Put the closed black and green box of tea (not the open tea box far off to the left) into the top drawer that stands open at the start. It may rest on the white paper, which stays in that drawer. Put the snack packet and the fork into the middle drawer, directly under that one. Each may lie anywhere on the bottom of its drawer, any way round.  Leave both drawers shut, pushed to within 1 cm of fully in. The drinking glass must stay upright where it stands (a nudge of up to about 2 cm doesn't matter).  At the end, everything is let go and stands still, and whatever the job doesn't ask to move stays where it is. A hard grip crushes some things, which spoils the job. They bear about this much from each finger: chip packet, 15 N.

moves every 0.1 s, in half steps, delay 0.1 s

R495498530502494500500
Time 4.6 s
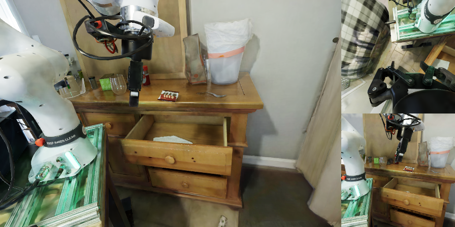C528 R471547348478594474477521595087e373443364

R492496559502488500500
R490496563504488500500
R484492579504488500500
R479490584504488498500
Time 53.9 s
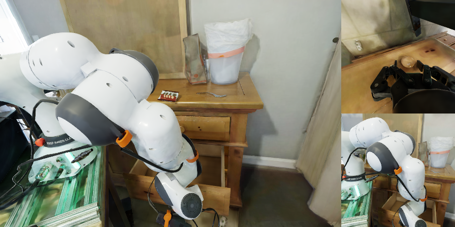C528 R482689381475575561414454521069e471529327

R494514499
R498510496
R502506496
R504502496
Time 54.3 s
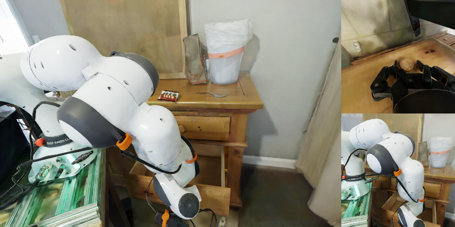C528 R481691381475575561414454522069e471530327

R512478481
R518454466
R522426458496498498500
R521400456494496495500
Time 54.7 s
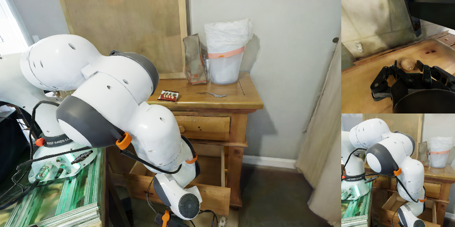C528 R482690379477577560414455524069e471528326

R513388469488494495500
R506386482482494494500
R498386498477494492500
R495388510473492491500
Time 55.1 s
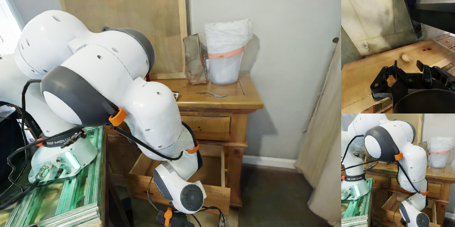C528 R487679373480581555412460526069e471516327

R496386518469490489500
R498384520467490489500
R504382524467490489500
R509382527465490486500
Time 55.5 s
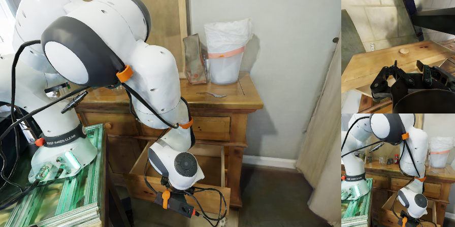C528 R488667375483589542409470528069e472501334

R520380542473484487500
R529380555481478490500
R539386570487476491500
R547394575491474493500
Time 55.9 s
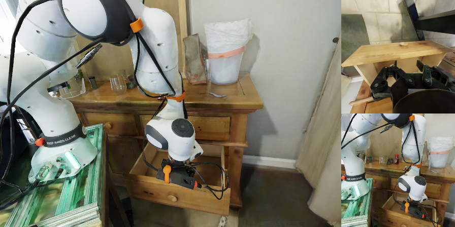C528 R493653382487595529405480524069e473486350

R546404579492474495500e462414597
R546412581494474495500e459424588
R548410579494472495500
R552406578494470495500
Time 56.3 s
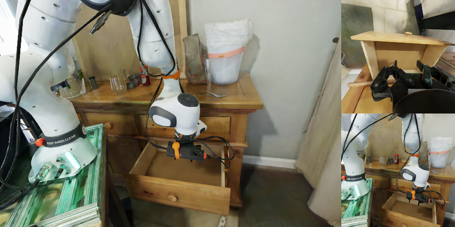C528 R501640395489597524402486514069e469475365

R559394572492466495500
R561382569490464495500
R559372556486462495500
R554366544482462496500
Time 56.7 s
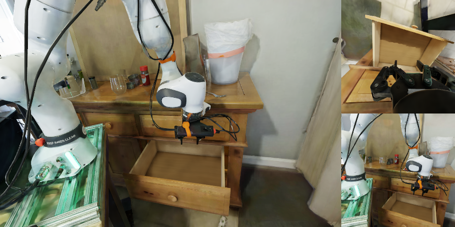C528 R510627408490598519401490499069e462466376

R550356527478462496500
R549348517474462495500
R546342507475460493500
R544338500473460493500
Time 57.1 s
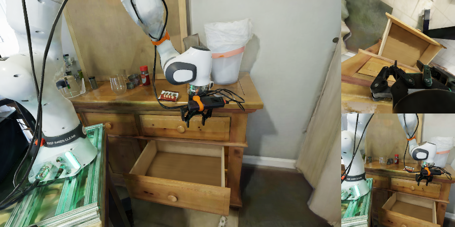C528 R519608414491599509402493480069e451457382

R546340507473460493500
R551344515471458493500
R554364538479456492500
R557382554486454495500
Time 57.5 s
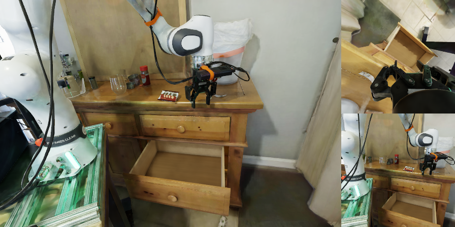C528 R527585418495600497408495461069e441450382

R554414564494454497500
R550438565498454500500
R544458559498460502500
R544474565500462502500
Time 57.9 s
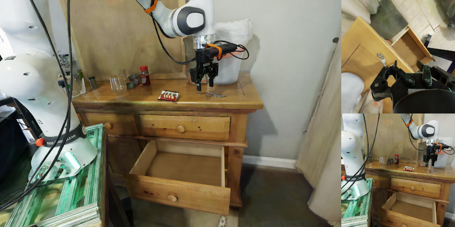C528 R534571429500600496417498444069e439449384

R545482571502462504500
R541486568502464504500
R543498573504460504500
R544510579506456503500
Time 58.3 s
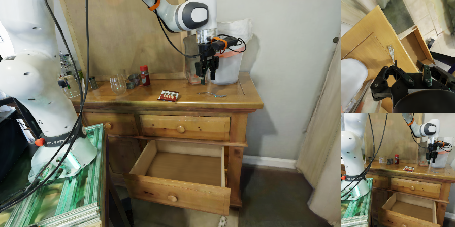C528 R539567439501600498428500431069e443452387

R536514560504466504500
R530534545502476504500
R523544532500486504500
R519550526498490504500
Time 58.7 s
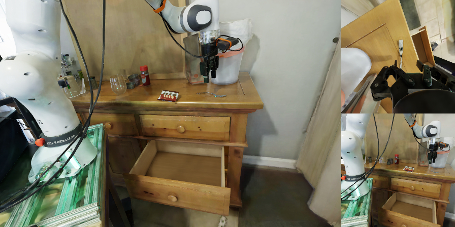C528 R543570448501600500438501422069e448456390

R518540520498494502500
R519536514498494500500
R517530508
R516526504
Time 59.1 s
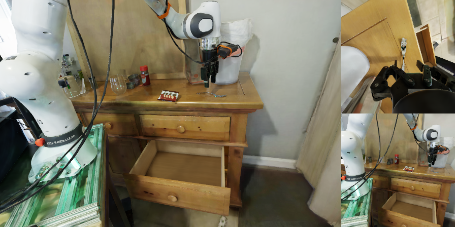C528 R543577451499600501439500421069e452460392

R516522502
R516520502
R516520502498494498500
R514520499498494498500
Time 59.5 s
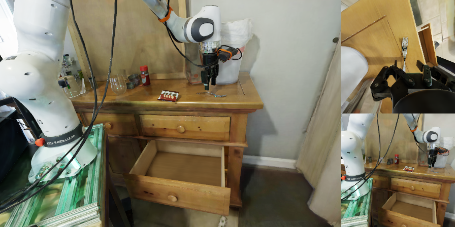C528 R543580451499600501439500421069e453462392

R514520499498494498500
R514514499498494498500
R514508497496494498500
R514502497496494498500
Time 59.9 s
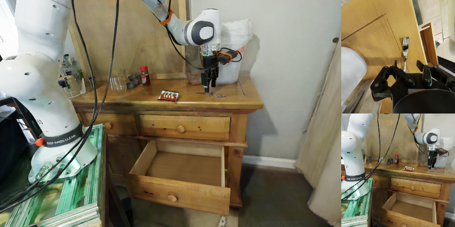C528 R543583452499600501439500421069e454463393

R514500497496494496500
R514500497496494498500
R514500497496494498500
R512500497
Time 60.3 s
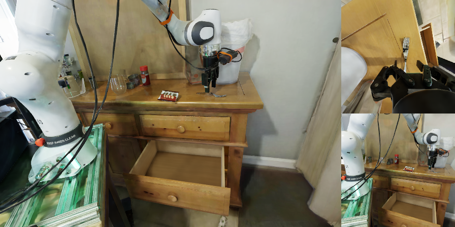C528 R544583452499600501440500420069e455463393

R506502497
R502502498
hold
hold
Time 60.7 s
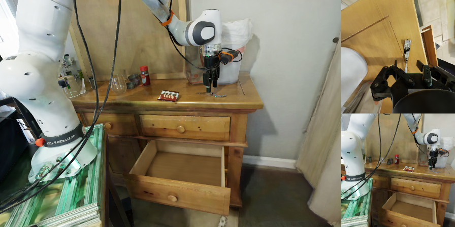C528 R545583452500600500441500419069e455464393

R496498498
R496498498
R496498498
R498498498
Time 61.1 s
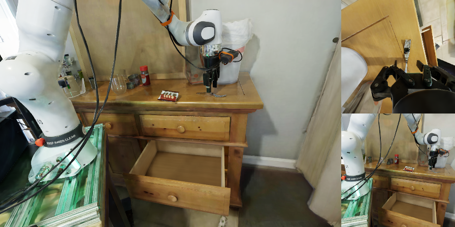C528 R545583451500600500441500419069e455464393

hold
hold
R496500500500502500460
R494502501500502500460
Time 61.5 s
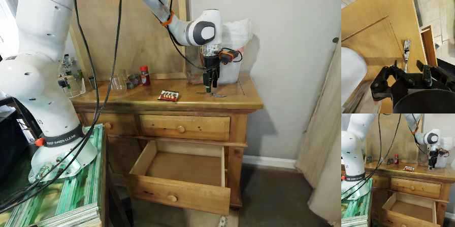C528 R545583451500600499441499419068e455464393

R490504503500502500464
R488506503500502500474
R488508503500502500484
R488512503500502500494
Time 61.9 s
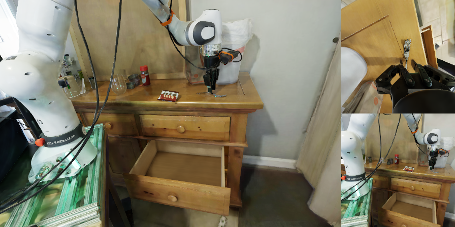C528 R545583452500600499441499419032e455464393

R490514501
R490516501
R492518501
R494518501
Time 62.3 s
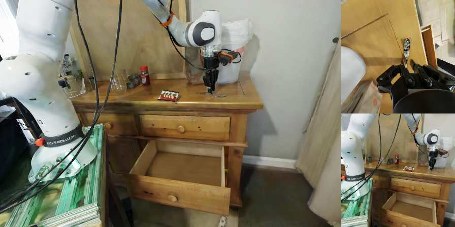C528 R544584452499600499441499419029e455464394

R494518501
R496518502
R498518504
R500518504
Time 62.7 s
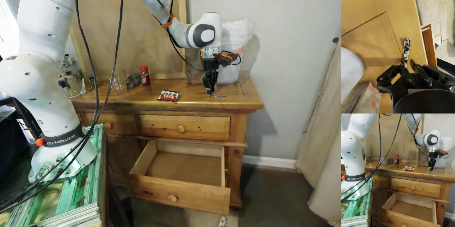C528 R544586451498600499441498419029e456465394

R500518504503502494500
R502518504503504494500
R500518504503504494500
R500518504502504496500
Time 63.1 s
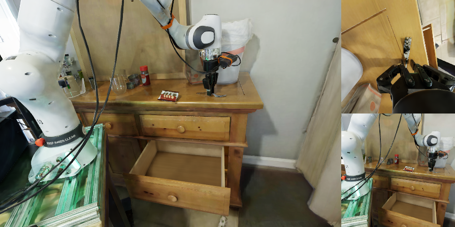C528 R544588451498600499442498419029e456465394

R500518502
R500518502502504496500
R502518502503504494500
R502520502503504494500
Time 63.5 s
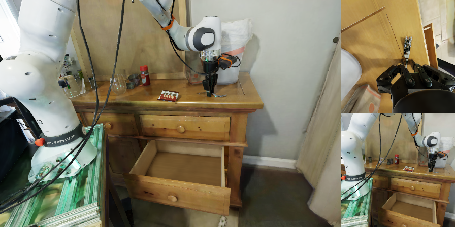C528 R544589452498600499442498419029e457466394

R502520502503504494500
R500520502
R500500500500500500500
hold
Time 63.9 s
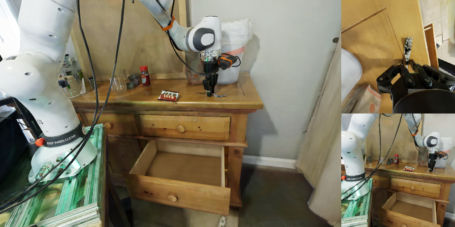C528 R544589452498600499442498419029e457466394

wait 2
R500500500500500500470
R500500500500500500470
R500500500500500500474
R500502500500500500484
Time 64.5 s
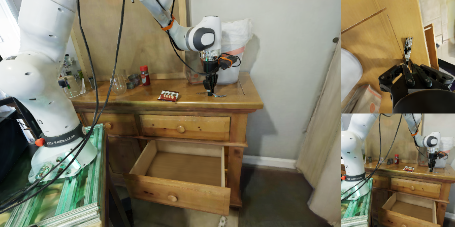C528 R544589452498600499442498419012e457466394

R500502500500500500491
R500502500500500500491
R500502500500500500491
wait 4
R500470500
R500438500
R500400500
R498370500
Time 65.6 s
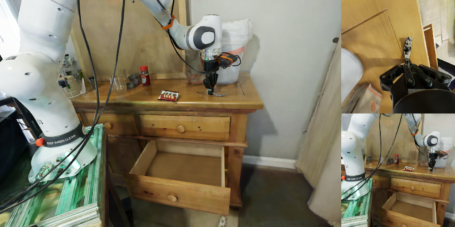C528 R544586452498600499442498419009e456465394

R496392498
R492428497
R488466497
R488490499
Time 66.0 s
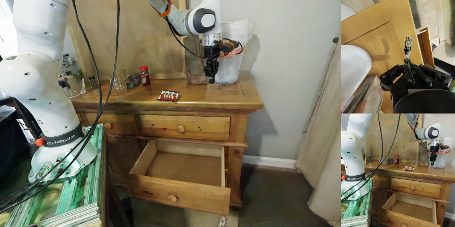C528 R545572452499600498442498419009e452461392

R488496499
R490496501
R492494501
R494494501
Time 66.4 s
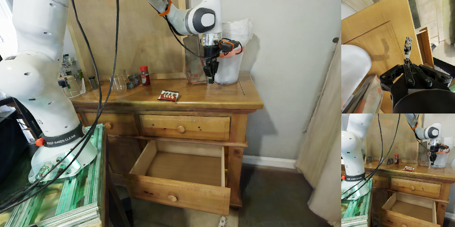C528 R545572452499600498442498419009e452461392

R494492501
R496494500
R496496500
hold
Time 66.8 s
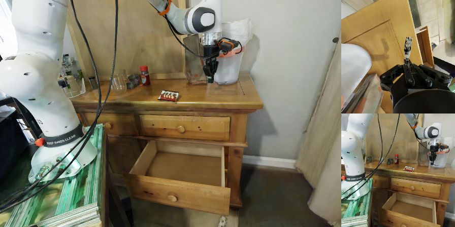C528 R544572452498600499442498419009e452460392

hold
hold
hold
R504500502
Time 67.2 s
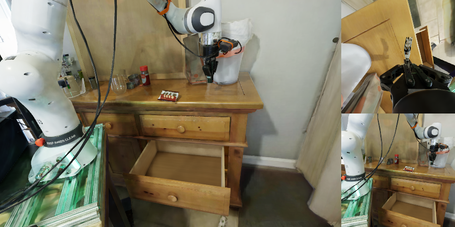C528 R544571452498600499442498419009e451460391

R504500502
R504500502
R504500502
R504500502
R504500502
R504500502
R504500502
R504500502
R504500502
R502496476498506496491
R503490450497512494491
R502486420495520491491
R496486397493524489491
R492486397491524489491
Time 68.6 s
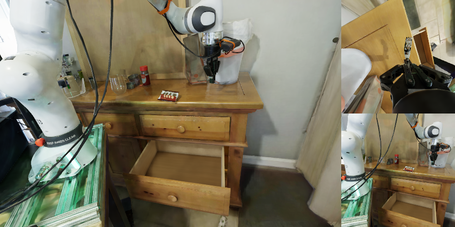C528 R546571446500600499438500421009e450458390

R486492396489524487491
R485496394489526487491
R485500390487526487491
R486500416489520489491
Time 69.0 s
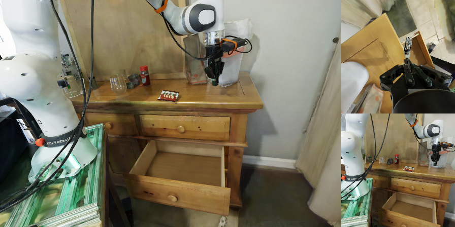C528 R546570433504600497430501429009e446454386

R488506416489520489491
R489510414489522487491
R490516400489524485491
R490512419489520487491
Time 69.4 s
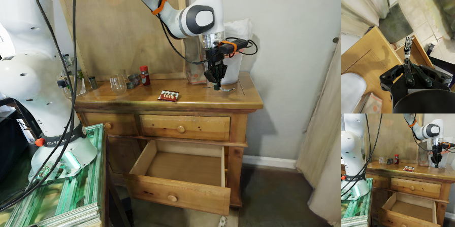C528 R546571421508599493423502436009e443451383

R486526422491522489491
R481538428493526489491
R479550428493528489491
R474568441497528494491
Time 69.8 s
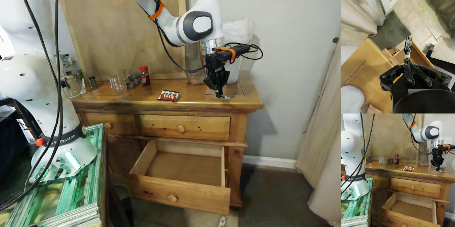C528 R545575410511599490417504445009e442450381

R472580459500528498491
R473590473504526500491
R482574484502520500491
R483578492504520500491
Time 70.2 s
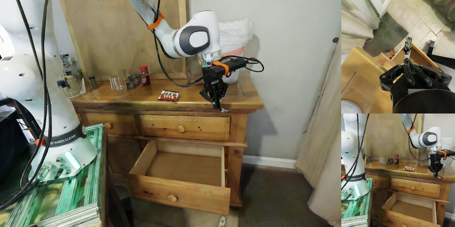C528 R540586404511599490410505456009e444451381

R482582500504522500491
R478592504506524501491
R481578504506520501491
R481582504506520503491
